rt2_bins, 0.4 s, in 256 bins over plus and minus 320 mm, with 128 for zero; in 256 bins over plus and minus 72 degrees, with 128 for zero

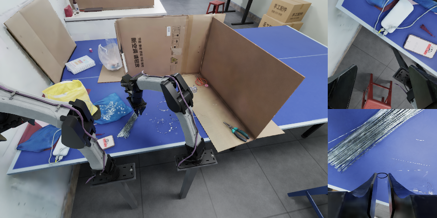R 313 57 81, 18 16 -97, 39 -92 -8, 17. L 97 476 330, 45 31 -84, 57 -82 1, 87. Camera -306 14 793, 66 -12 -75, -18 -98 0

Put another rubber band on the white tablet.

0 119 150 128 129 124 149 219 128 128 128 128 128 128 0
